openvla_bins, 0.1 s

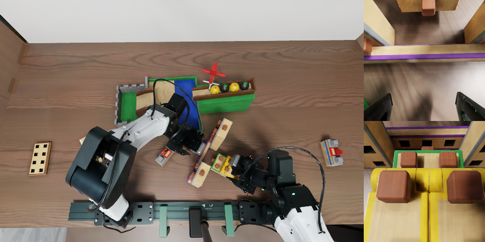R 184 177 729, -60 -6 80, 48 -82 30, 63. L 36 97 763, 52 50 69, -48 84 -25, 57. Camera 806, -2 -34 -94

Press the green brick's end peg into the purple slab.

128 128 129 128 128 128 138 128 129 129 128 128 128 157
